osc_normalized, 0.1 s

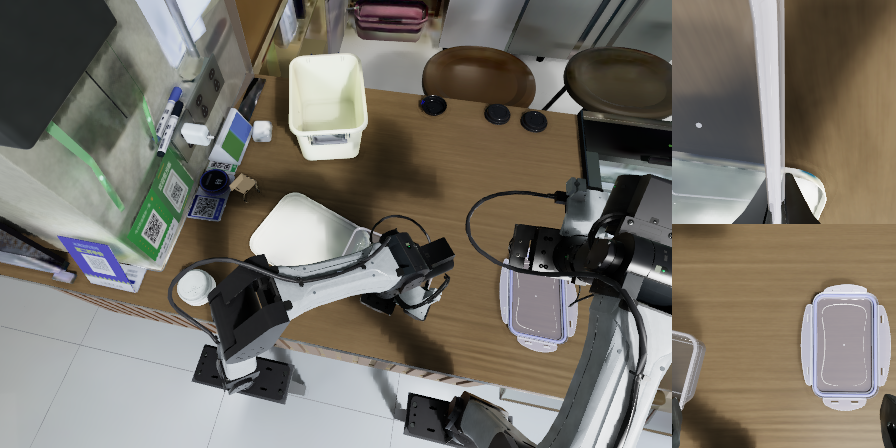R 270 -268 315, 46 2 -89, 3 -100 0, 98. L 217 -22 93, 10 14 -99, -97 21 -7, 4. Camera -11 -10 873, 42 13 -90, 22 -98 -4

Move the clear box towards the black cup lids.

[0.000, 0.000, 0.000, 0.000, 0.000, 0.000, -1.00, -0.016, -0.042, -0.017, 0.000, 0.004, -0.007, 1.00]
